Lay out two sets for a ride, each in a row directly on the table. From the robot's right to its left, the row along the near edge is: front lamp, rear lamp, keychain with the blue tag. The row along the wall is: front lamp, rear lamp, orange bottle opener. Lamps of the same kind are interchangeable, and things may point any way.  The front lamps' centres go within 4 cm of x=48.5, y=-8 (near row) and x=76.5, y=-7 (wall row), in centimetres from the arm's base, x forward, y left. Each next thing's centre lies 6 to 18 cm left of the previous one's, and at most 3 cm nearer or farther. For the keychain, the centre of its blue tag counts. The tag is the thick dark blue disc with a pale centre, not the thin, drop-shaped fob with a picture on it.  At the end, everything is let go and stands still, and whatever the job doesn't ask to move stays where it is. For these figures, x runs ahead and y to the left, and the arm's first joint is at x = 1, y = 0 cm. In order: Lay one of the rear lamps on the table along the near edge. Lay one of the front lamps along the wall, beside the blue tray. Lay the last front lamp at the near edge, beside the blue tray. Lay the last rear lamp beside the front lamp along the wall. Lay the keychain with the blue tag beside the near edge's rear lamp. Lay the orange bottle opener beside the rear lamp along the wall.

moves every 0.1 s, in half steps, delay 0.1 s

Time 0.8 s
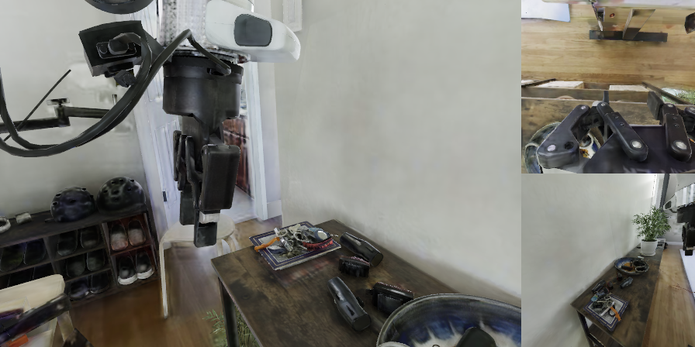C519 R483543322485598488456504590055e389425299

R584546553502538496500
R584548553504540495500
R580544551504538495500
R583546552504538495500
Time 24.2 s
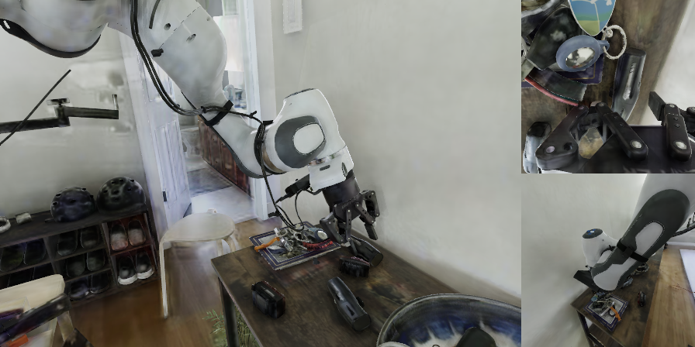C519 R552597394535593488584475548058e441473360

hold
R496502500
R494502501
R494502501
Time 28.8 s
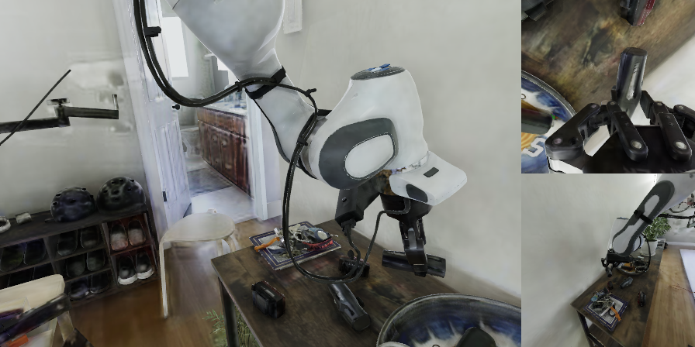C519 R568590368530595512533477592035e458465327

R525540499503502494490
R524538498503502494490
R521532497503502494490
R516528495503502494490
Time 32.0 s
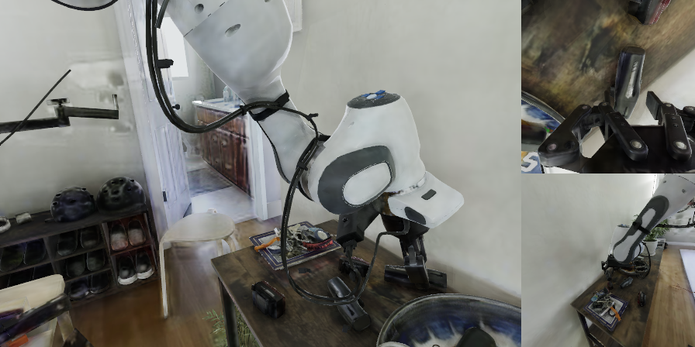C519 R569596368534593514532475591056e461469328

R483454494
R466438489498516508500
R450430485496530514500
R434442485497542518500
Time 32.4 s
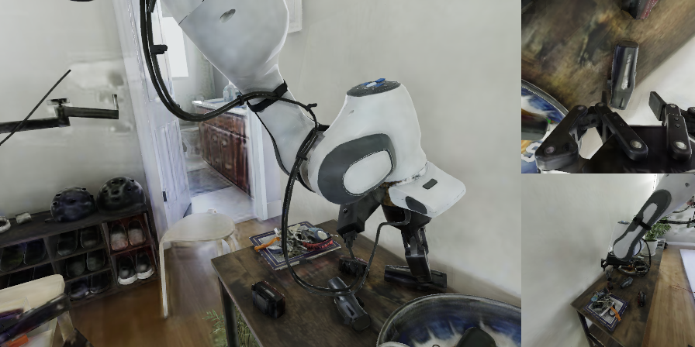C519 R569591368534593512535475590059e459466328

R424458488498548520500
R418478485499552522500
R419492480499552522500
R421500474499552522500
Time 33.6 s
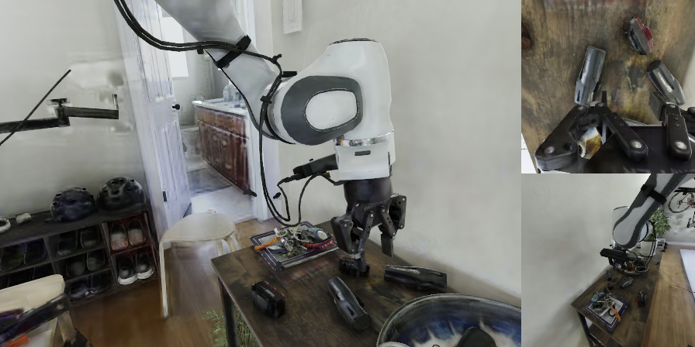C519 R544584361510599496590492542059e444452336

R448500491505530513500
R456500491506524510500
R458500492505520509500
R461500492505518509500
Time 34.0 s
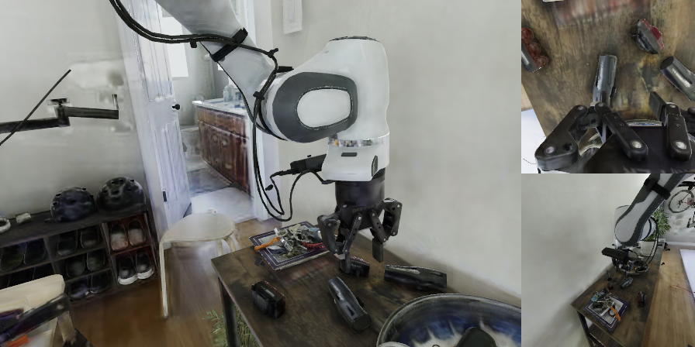C519 R538584360505600498596496529059e442450335

R462500494503516510500
R466500497502514508500
R470500496503512505500
R470500496503510505500
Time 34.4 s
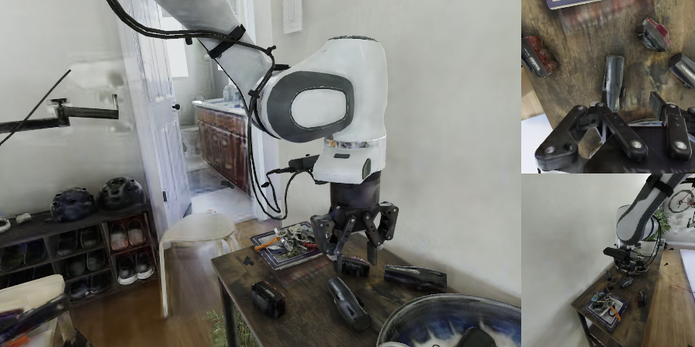C519 R535584359502600499597498522059e442449334

R476500498503508505500
R481498499502506503500
R484498500
R487500501
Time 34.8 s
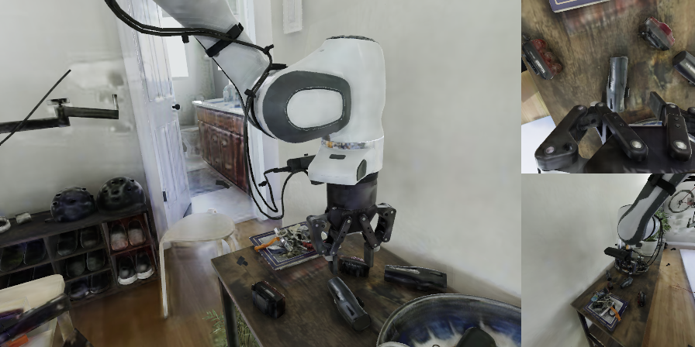C519 R533584358501600499598499519059e441448334

R487500501
R487500501
R489500502
R491500501
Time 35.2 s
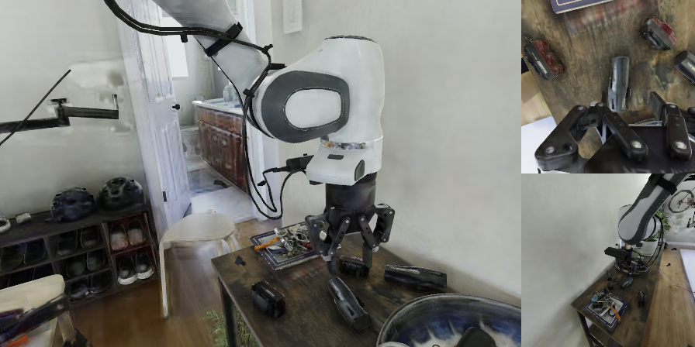C519 R533584358501600499598499519059e441448334

R494500501
hold
hold
hold
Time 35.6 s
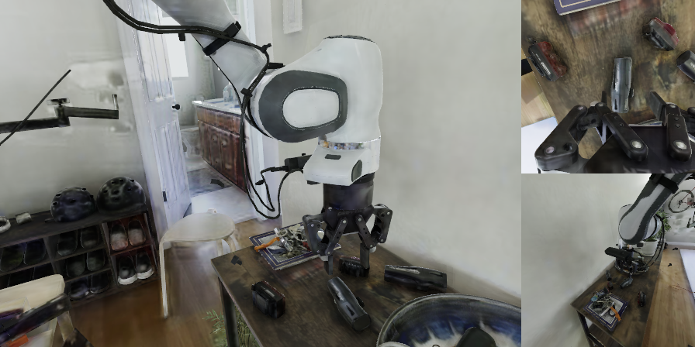C519 R532584358500600500598500518059e440448334

hold
R505520497
R509540492
R511560491500502500500
R516572491
R522568494
R527564498
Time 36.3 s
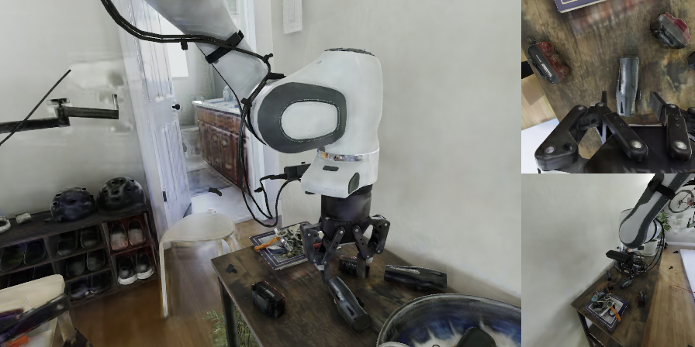C519 R530589357498600499599502516059e442449335

R529556502
R531550505501498495500
R531538505501496495500
R531536505504496495500
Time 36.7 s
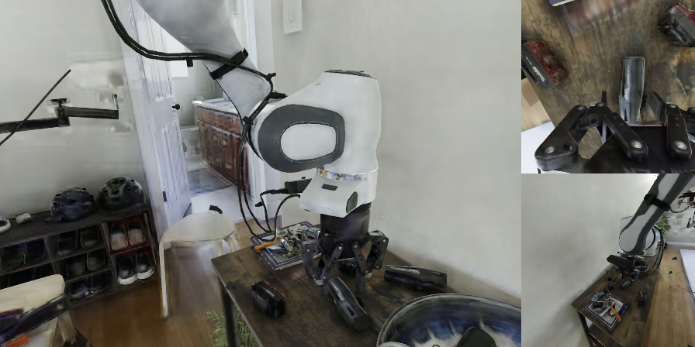C519 R529595356498600499599503515059e444452336

R530534504504496495500
R530534504504496495500
R524530502501494495500
R517528502501494495500
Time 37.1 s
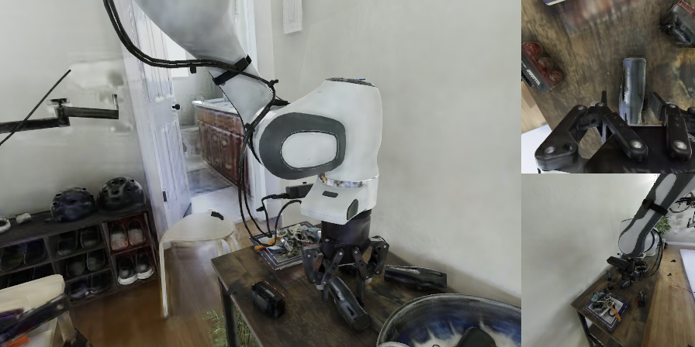C519 R530597356497600499599503514059e445454337

R514524504501494495500
R515520503501494495500
R517518502501494495500
R516518500501494495500
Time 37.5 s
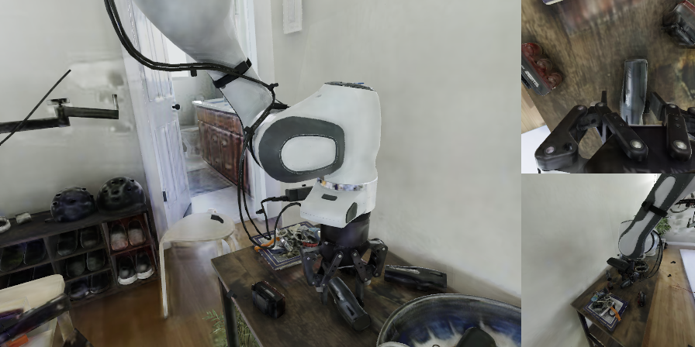C519 R529598356497600499599503514059e446454337

R516518500501494495500
R516518500501494495500
R513516499502496496500
R511512498
R509506499
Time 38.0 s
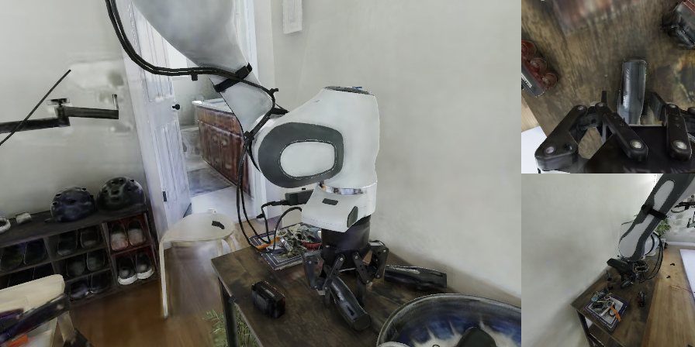C519 R530600356499600499599501516059e447455337

R507500500
R506498503
R503498505
R502498503
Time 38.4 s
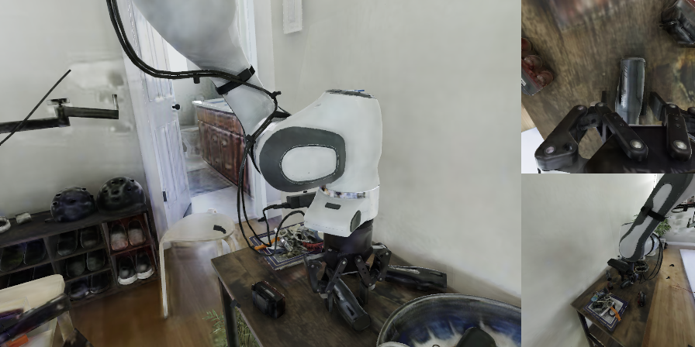C519 R531600356500600500599500516059e447456337

hold
hold
hold
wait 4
R497498499500500500460
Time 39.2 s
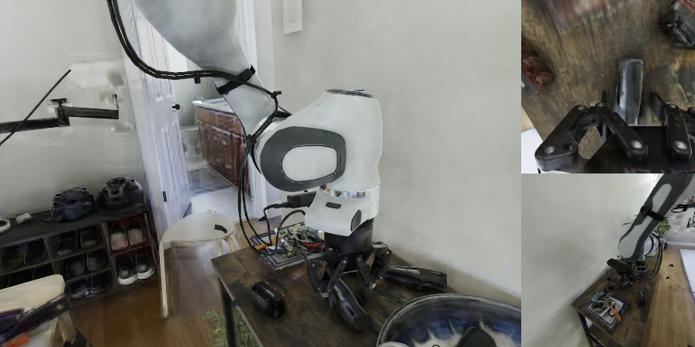C519 R532600357500600500599500516059e447456337

R497498499500500500460
R497498499500500500460
R497498499500500500460
R497498499500500500463
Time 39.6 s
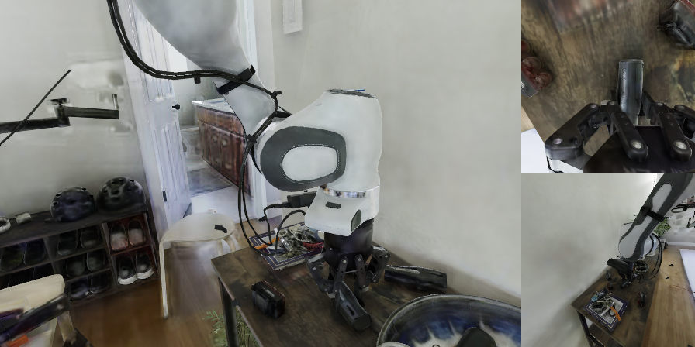C519 R532600357500600500599500516036e447456337

R497498499498500501464
R491472496498500501464
R485446495
R484402493
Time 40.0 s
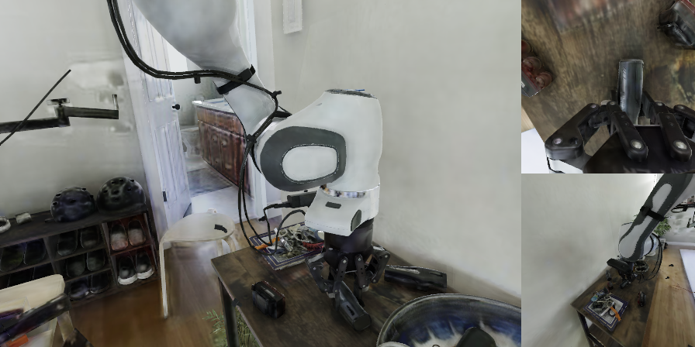C519 R531600357500600500599500516036e447455336

R482362489
R460368470497490499490
R437388451497484499490
R417420437497478499490
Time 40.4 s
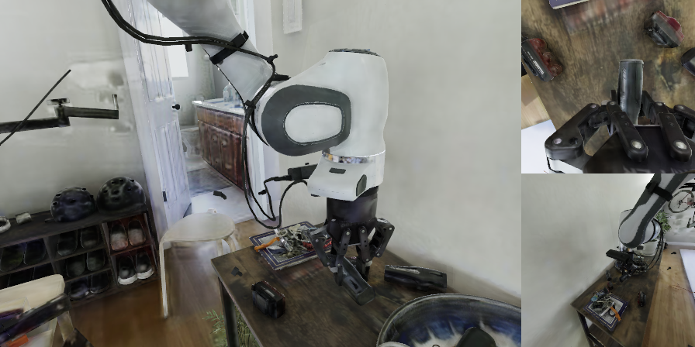C519 R532586356500600501598500518036e441448333

R405452428497474499490
R401472425497472499490
R403484424498470497490
R429486444500476496490
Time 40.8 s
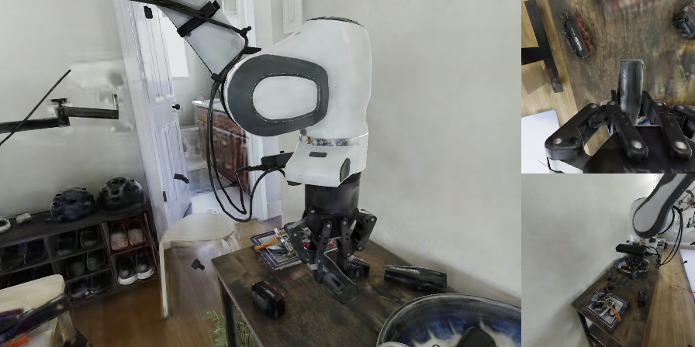C519 R521580347498600500596502529036e434440326

R436504449499476494490
R441520449499476494490
R446528450499476494490
R471546466499482494490
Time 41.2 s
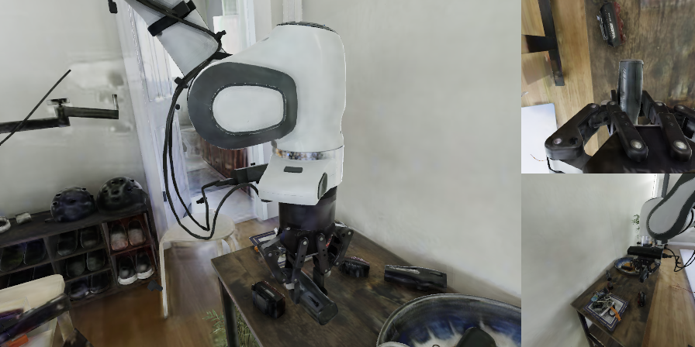C519 R511582340497600500592503539036e430436323

R497554483500488493490
R515554498500494493490
R519558505500496493490
R519556505500498496490
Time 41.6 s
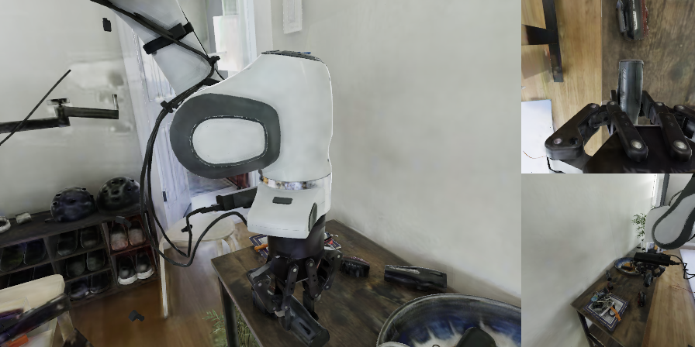C519 R508589336498600500590502543036e433438323

R521550504
R521538504
R521530504501498495490
R518524503501498495490
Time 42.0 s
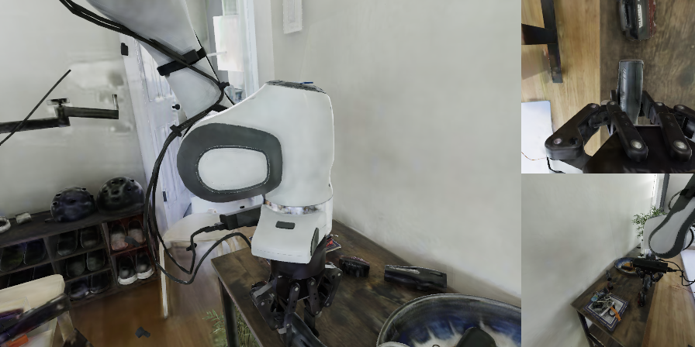C519 R509596337497600499590503543036e437442326

R518520503500498493490
R515516503500498493490
R509512504501498495490
R502508503501498495490
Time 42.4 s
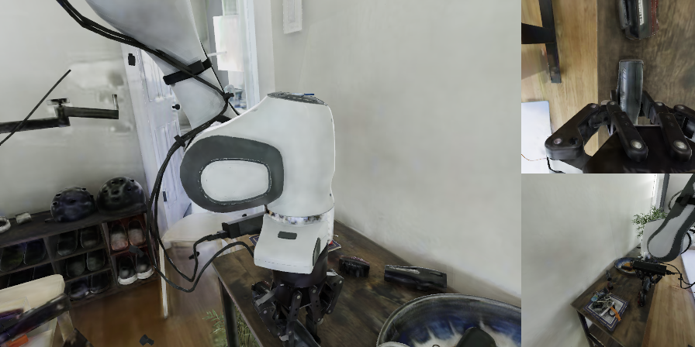C519 R509599337497600499590503544036e439444327

R501506502501498495490
R503502501501498495490
R503500501501498495490
R503500501501498495490
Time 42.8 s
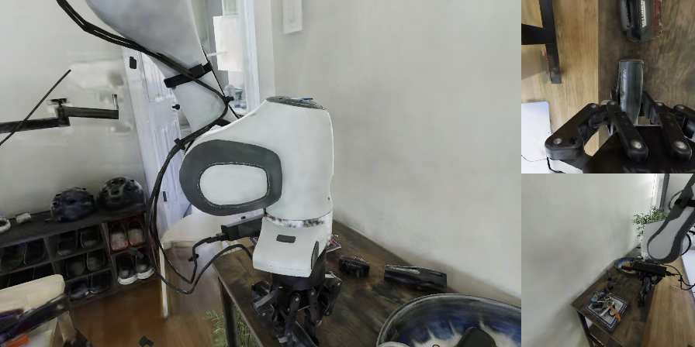C519 R509600337497600499590503544036e440444327

R504500500501498495490
R504500500501498495490
hold
hold
hold
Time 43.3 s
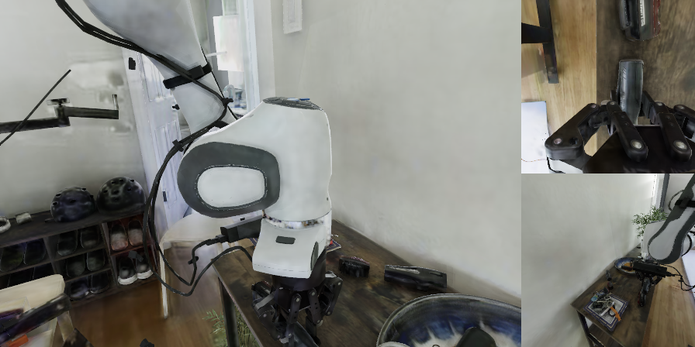C519 R509600337499600500590501544036e440444327

hold
hold
hold
hold
R498496501500500500524
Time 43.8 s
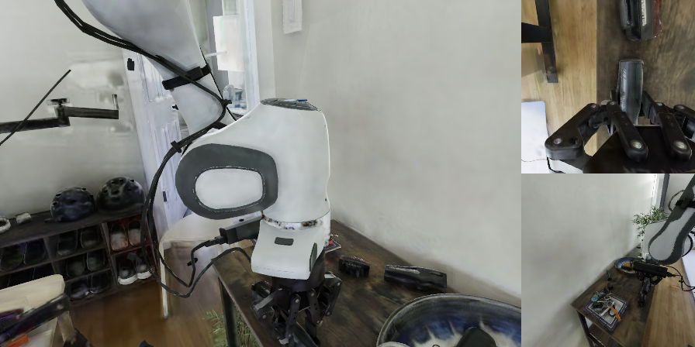C519 R509600337500600500590500545036e440444327

R498496501500500500524
R498496501500500500524
R498496501500500500516
R489474497500500500507
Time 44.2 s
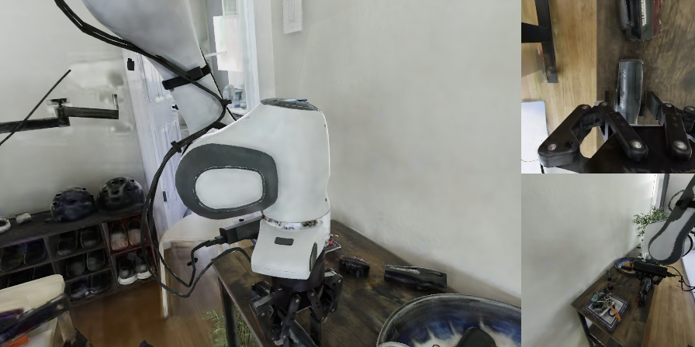C519 R509600337500600500590500545056e440444327

R480450493
R485418506
R491394517
R511408540
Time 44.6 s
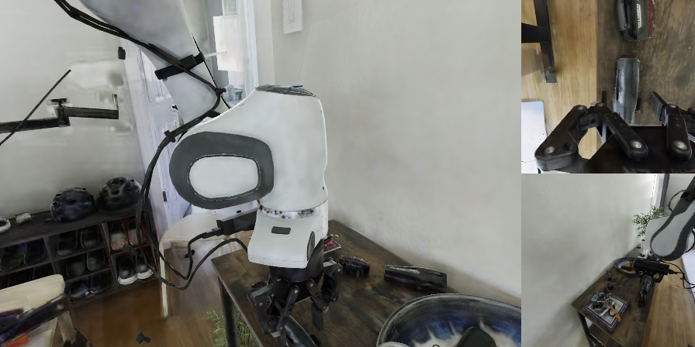C519 R509595338501600501589498545059e437441325

R528432556
R545460562495500503500
R542484545493500504500
R552500546488490503500
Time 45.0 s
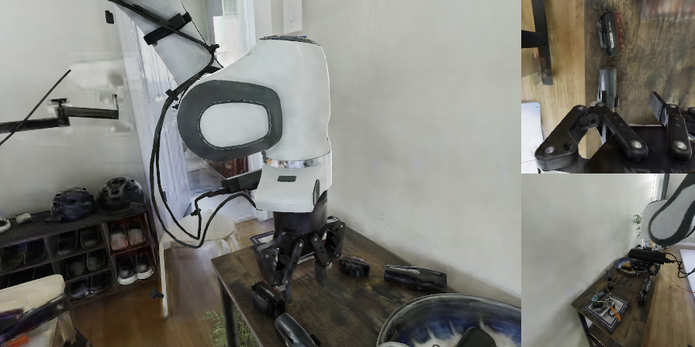C519 R513583346502600504589496546059e431437324

R560510548482480501500
R557516543481480499500
R559520551480474498500
R560520553476468495500
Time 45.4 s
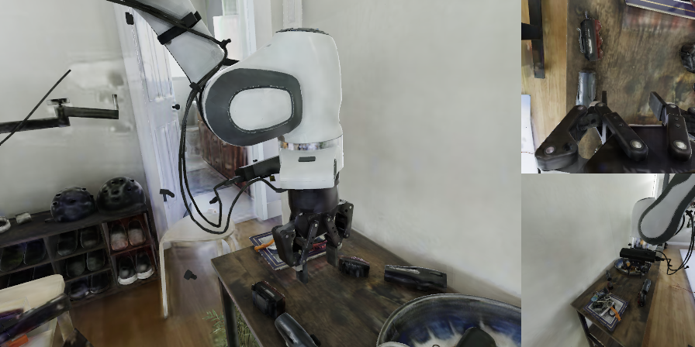C519 R520581354504600501584496555059e433439328

R563518558475462493500
R566516563476458491500
R569516564476456491500
R569516560478456490500
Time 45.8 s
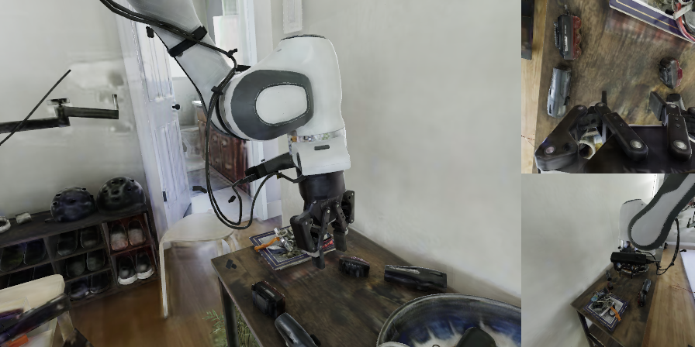C519 R527582364510599496572496569059e435444333

R555516540480468493500
R552516535483470494500
R547516530483472494500
R546514529484472493500
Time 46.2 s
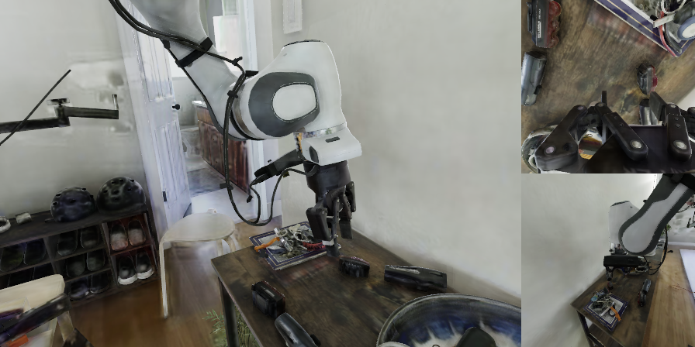C519 R533582372516599493559496581059e438448338

R539514524485478495500
R534516522487482494500
R532516519488486495500
R529516518488488495500
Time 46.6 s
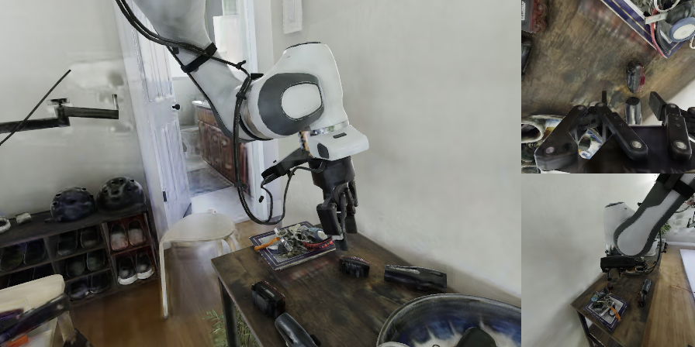C519 R537582376519598492550497586059e439450340

R528514516490488494500
R527514515490488494500
R524514514491490496500
R523514512491492496500
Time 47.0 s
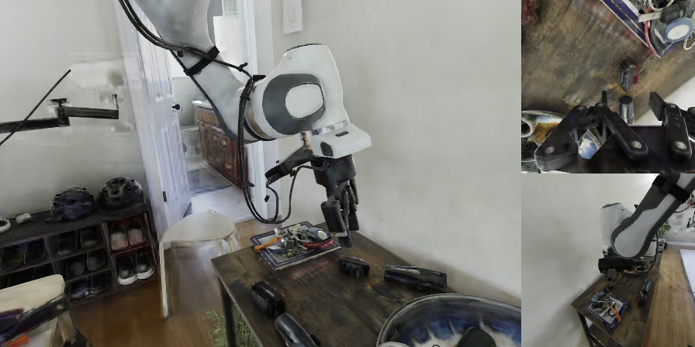C519 R539582378521597492547498588059e439451341

R521516513491492496500
R518516511491494496500
R515516505492494498500
R514516504492496498500
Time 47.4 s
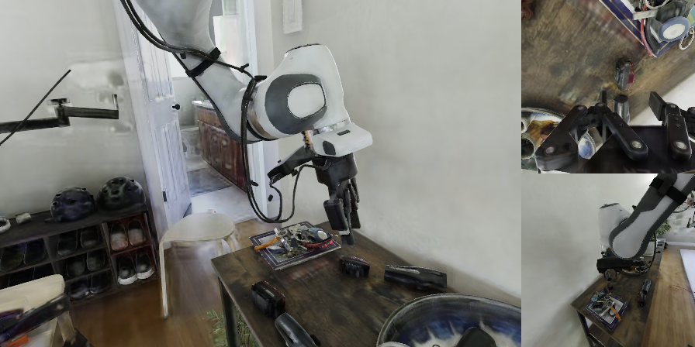C519 R541582380522597492545498589059e440452342

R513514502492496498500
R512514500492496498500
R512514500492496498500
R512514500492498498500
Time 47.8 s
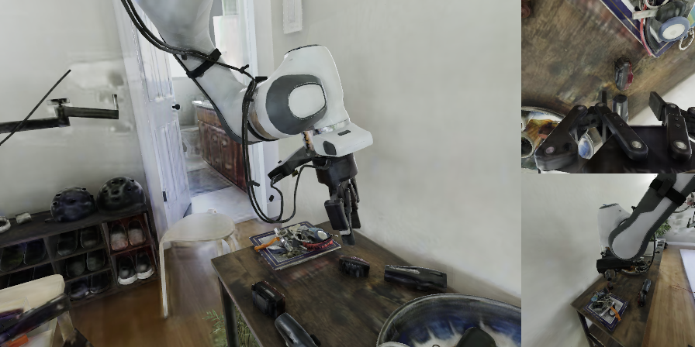C519 R541582380522597491543498590059e440453342

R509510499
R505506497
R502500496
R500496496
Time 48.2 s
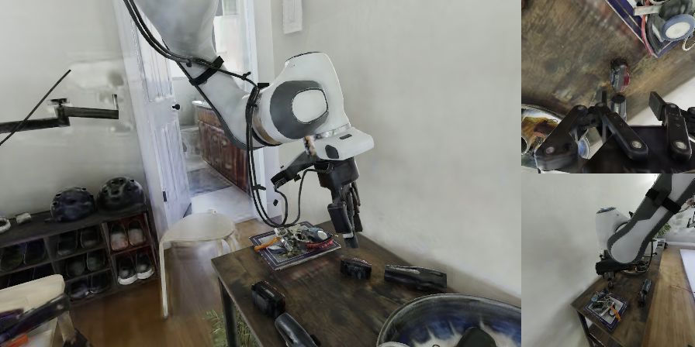C519 R543584381524597489542500591059e441455344

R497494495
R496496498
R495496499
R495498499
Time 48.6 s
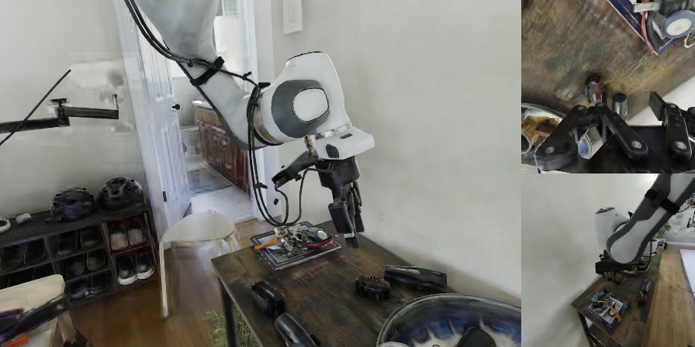C519 R543584380524596488543501590059e441455344

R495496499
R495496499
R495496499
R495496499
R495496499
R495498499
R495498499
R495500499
